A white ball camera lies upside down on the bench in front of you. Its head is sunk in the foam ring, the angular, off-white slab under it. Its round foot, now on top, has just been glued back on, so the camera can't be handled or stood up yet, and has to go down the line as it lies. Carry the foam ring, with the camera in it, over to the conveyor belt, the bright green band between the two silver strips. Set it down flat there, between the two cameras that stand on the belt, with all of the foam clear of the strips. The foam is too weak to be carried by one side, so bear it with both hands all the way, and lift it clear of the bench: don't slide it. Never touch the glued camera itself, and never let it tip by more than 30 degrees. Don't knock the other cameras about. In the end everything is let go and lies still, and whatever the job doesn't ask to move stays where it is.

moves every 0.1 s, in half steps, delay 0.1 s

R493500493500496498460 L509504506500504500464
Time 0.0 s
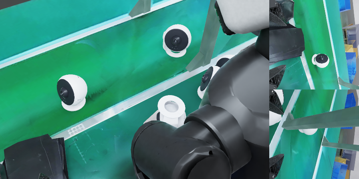C551 R607684474433558547556498583092e632678370 L437682330482557580598502520092e526667256

R487502485501494496460 L518508512498506500464
R470504467501486494460e538492475 L538520526496512501469
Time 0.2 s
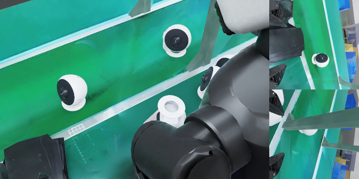C551 R605684472432558545553497585064e634678368 L439684331485558580599503516065e527666256

R458506455502478490460e551488467 L554526537493518503485e511474467
R449514437501472484460 L572534549492524500500e504464458
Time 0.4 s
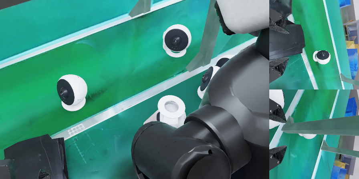C551 R602684468431560541548495588046e637677366 L443685335488559580599504512057e527664254

R436516430501468484460 L584542551488530500500
R429518425503466484473e555480472 L592544561487532502500
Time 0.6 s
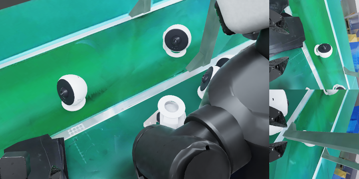C551 R595686461431564534538492592019e641676363 L451689339495562578600505502057e527661250

R430520423503466484488e565472478 L593544563489534502500
R431528415502464482500 L599546565489534502500e463472470
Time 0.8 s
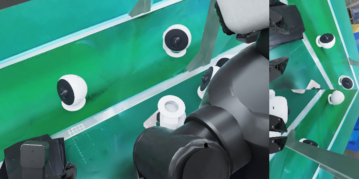C551 R588687454431567527526489596004e646674361 L460694346503565576599506490056e525659248

R429530418502464482500 L596548562489534502500e448476473
R430534423501462484500e546476513 L600550561488536500500
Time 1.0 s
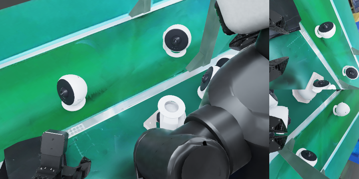C551 R581690446432571519513487598004e651672361 L469699352511568572597507479056e521657246

R430536423503462484500e546474525 L596550562488534500500
R436546424502464482500 L595548564489534502500
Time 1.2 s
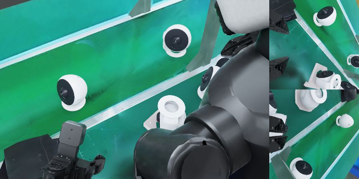C551 R574694439435575511499485599004e655669363 L478704358519572567594506468056e514657246

R433550426501462484500 L595548564491534502500
R438558433503464484500 L594554562490534500500
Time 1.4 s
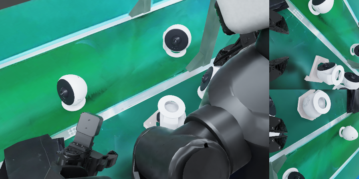C551 R567699432438579503485485598004e657668366 L487709364525574562590506457056e506658249

R443566438503464484500 L590556559489534502500
R450574445501464484500 L583556555489532502500
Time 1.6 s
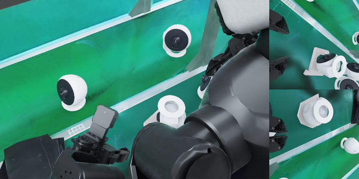C551 R561705425443582496472485595004e657668370 L495715370531577556584505446056e498661255

R460576457501468484500 L580558551489530502500
R471572470503472486500 L565556543491526502500
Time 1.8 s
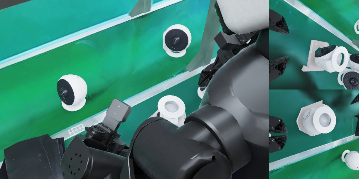C551 R557713421449585491460486591004e656668375 L503721375536579549578503438056e492664262

R478568479502474488500 L558552536492524500500
R488556489502482490500 L542544527494518501500
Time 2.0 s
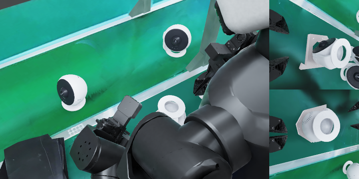C551 R555720418453587487451487586004e655668378 L508726379540581543573501431056e489666268

R493544495502486492500 L531534520496514501500
R496528497501490496500 L518524512498510500500
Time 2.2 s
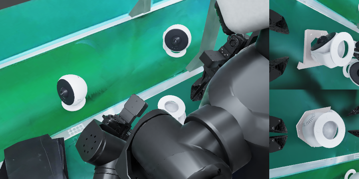C551 R554725417456589485447488584004e653668380 L512730381541582540569500428056e488667272

R498516500 L511514508
R500506500 L504506503
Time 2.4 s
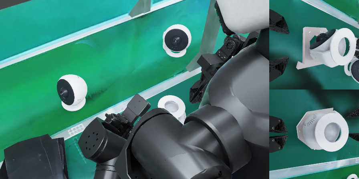C551 R554726418457589484445488583004e653668381 L513732381542582539568500426056e488668274

hold
hold
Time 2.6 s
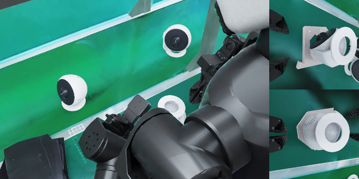C551 R554727417457589484445488583004e653668381 L513732381543582539568500426056e488668274

hold
R496510497 L505506507
R495518495 L510514512
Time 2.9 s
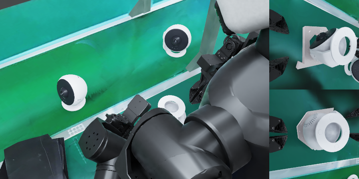C551 R554727417457589484445488583004e653668381 L513732382542582539568500426056e488668274

R488532487 L523524519
R485544483 L530530524
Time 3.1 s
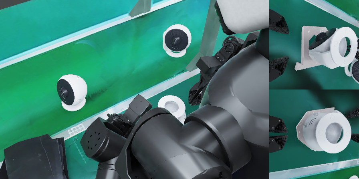C551 R553730417457589485445488583004e652669380 L515734383542582539568501427056e490670276

R484546478 L533528527498502500500
R484540480 L531526527
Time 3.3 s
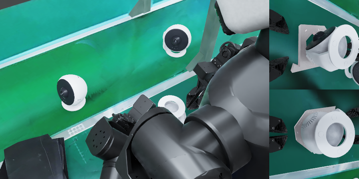C551 R551735415457589484445488583004e651670379 L518738386542582539567500426056e491672279

R485528483 L526516524
R486520487 L521510516
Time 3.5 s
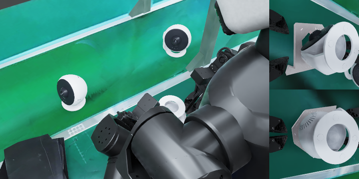C551 R550738413457589484445488583004e650671378 L521739389543582538567500426056e492673282

R488510489 L516504513
R488502489 L512502511
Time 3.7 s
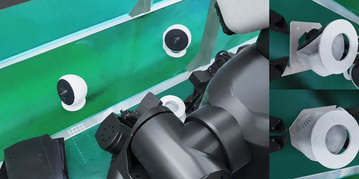C551 R549739412457589484445488583004e649671378 L522740390543582538567500426056e493674283

R488498487498498500500 L513498509
R487496485 L515496509502502500500
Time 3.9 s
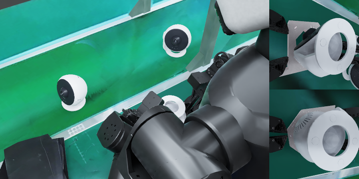C551 R548739411458589484444489582004e648672378 L523740391542582538567500426056e494674284

R485496483498498502500 L521492508502502498500
R483494474495496503500 L525490509503504495500
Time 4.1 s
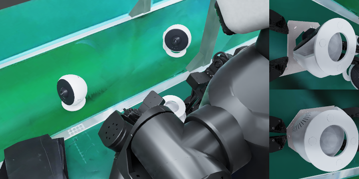C551 R548740411458590484445489583004e648672378 L523740391542583538567500426057e494674285

R482492470495494505500 L528486512505504495500
R480492467495494505500 L530484512505504495500
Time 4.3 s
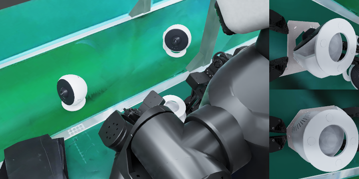C551 R548740411458590484445489583004e647672378 L523740391542582538567500426057e494674285

R480484469495494505500 L528478512505504495500
R480476469495494505500 L529470510505504495500
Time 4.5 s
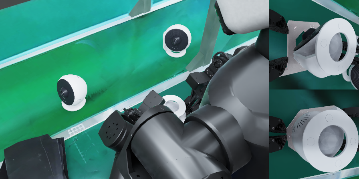C551 R548739411459590484445489583003e647672378 L523740391542582538568500426057e494674285

R480466467495494507500 L529460510505504495500
R480460469495494507500 L529454510505506495500
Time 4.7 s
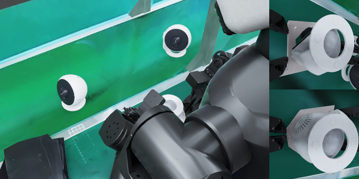C551 R548737411458590484445489582003e648672378 L523738391541583538568500427057e494674285

R482464470495494505500 L528458512505506495500
R482470470495494505500 L528462512505506495500
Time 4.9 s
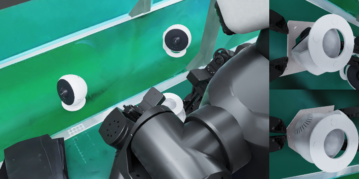C551 R548735412458590484445489583003e648672378 L523735391542582538568500426057e493674285

R482480470495494505500 L529472510505506495500
R482486470495494505500 L529478510507506495500
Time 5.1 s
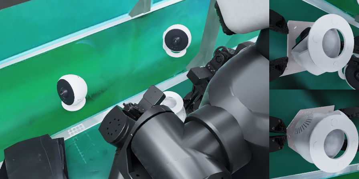C551 R548734411458590485445489583003e648672378 L523734391542583538568500426057e493674285

R482488468495494505500 L529480510505506495500
R482488468495494505500 L529482508505506495500
